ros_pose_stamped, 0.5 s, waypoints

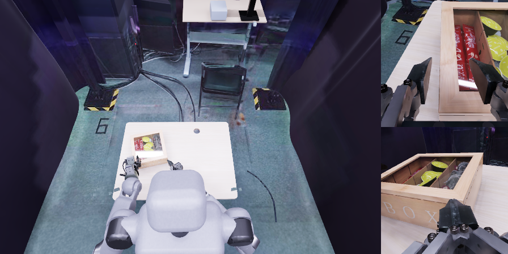R 470 100 106, 77 59 -24, 60 -80 -1, 2. L 497 325 112, 84 19 -50, 22 -98 0, 45. Camera -131 -29 1415, 55 -1 -84, -1 -100 1
right_pose: {position: {x: 0.4696, y: 0.1004, z: 0.1057}, orientation: {x: -0.748, y: -0.248, z: -0.582, w: 0.200}}
right_gripper: {position: 0.0022}
left_pose: {position: {x: 0.4972, y: 0.3248, z: 0.1121}, orientation: {x: -0.861, y: -0.095, z: -0.497, w: 0.055}}
left_gripper: {position: 0.0447}

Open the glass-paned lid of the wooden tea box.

right_pose: {position: {x: 0.4696, y: 0.1022, z: 0.1057}, orientation: {x: -0.747, y: -0.253, z: -0.582, w: 0.199}}
right_gripper: {position: 0.0018}
left_pose: {position: {x: 0.4979, y: 0.3233, z: 0.1090}, orientation: {x: -0.861, y: -0.096, z: -0.497, w: 0.054}}
left_gripper: {position: 0.0436}
